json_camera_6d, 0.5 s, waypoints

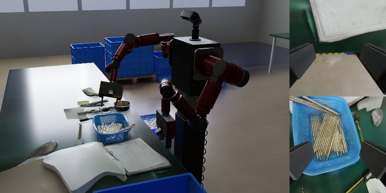R -226 56 1909, -13 95 -28, -98 -16 -10, 78. L 104 228 1542, 1 93 36, -30 -34 89, 78. Camera 856, 0 -94 -34
{"right": {"position": [-0.226, 0.056, 1.909], "rotation": [0.144, -0.263, -0.954, -0.982, -0.160, -0.104], "gripper": 0.078}, "left": {"position": [0.104, 0.228, 1.542], "rotation": [-0.954, 0.115, -0.277, -0.300, -0.337, 0.893], "gripper": 0.078}}

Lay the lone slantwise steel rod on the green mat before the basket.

{"right": {"position": [-0.249, 0.145, 1.903], "rotation": [0.184, -0.232, -0.955, -0.965, -0.229, -0.130], "gripper": 0.078}, "left": {"position": [0.104, 0.228, 1.542], "rotation": [-0.954, 0.115, -0.277, -0.300, -0.337, 0.893], "gripper": 0.078}}
